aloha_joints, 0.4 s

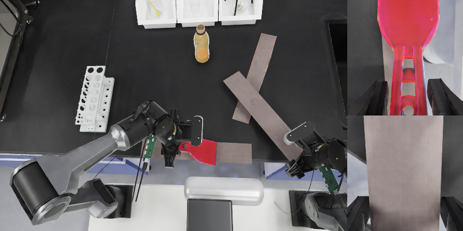R joints 4 55 -22 6 55 -32, 131 -267 62, 15 11 -98, 57 -82 -1, 64. L joints -47 85 -53 -8 60 50, 160 88 102, -3 -12 -99, -100 5 2, 35. Camera -20 -9 834, 34 14 -93, 4 -99 -14
[-0.816, 1.482, -0.930, -0.143, 1.043, 0.869, 0.35, 0.077, 0.958, -0.386, 0.112, 0.951, -0.561, 0.65]

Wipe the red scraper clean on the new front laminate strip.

[-0.836, 1.480, -0.943, -0.121, 1.038, 0.848, 0.00, 0.077, 0.958, -0.386, 0.112, 0.951, -0.561, 0.24]
